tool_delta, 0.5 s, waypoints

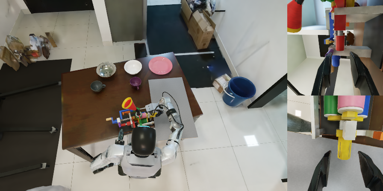R 91 1126 521, -34 94 -7, -24 -1 97, 49. L -148 1147 390, 14 -12 98, -4 99 12, 30. Camera 1235, 0 86 51, 100 0 0

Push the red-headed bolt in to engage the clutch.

R496503494501502501501 L501500499500500500501
